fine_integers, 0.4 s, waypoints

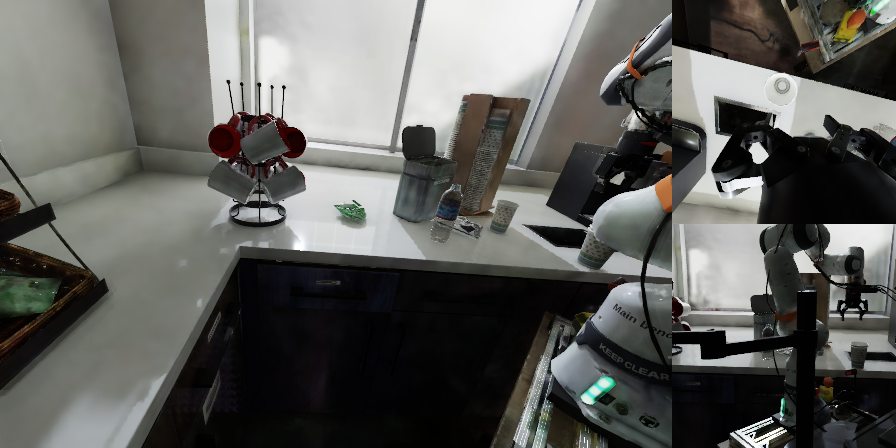R 444 102 234, 3 0 -100, -84 53 -2, 89. Camera -655 160 392, 68 60 -42, 70 -71 11
44414,10214,23433,-15032,27312,-215,8872

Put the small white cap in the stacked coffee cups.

43807,10117,23346,-15167,27558,33,8879
